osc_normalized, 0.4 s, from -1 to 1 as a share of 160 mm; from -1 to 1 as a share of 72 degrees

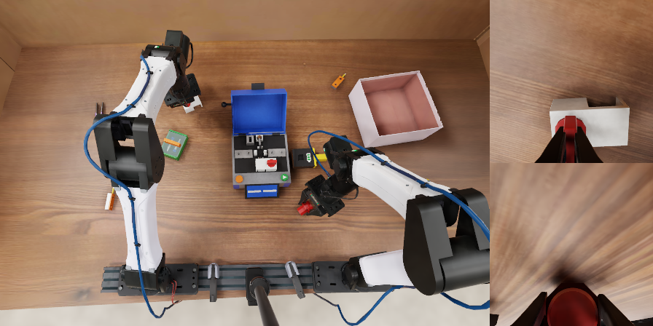R 178 -145 20, -26 41 -87, -85 -53 1, 34. L 506 204 43, 16 4 -99, 35 -94 2, 7. Camera 63 31 787, 31 -1 -95, -1 -100 0

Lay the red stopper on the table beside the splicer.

[0.001, 0.007, -0.001, 0.007, 0.003, -0.003, -0.27, 0.000, 0.000, 0.000, 0.000, 0.000, 0.000, 1.00]
